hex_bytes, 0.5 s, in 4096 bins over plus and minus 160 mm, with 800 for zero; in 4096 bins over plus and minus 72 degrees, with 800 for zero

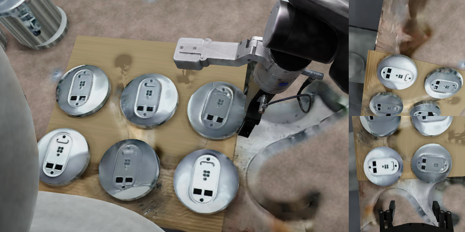R 5 686 321, -29 95 8, 25 0 97, 69. L -441 688 353, 30 95 2, -9 1 100, 68. Camera 869, -16 89 42, 98 18 0

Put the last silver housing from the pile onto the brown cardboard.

7F67FA7FE7FE80380A00080181E7E37FD806801016
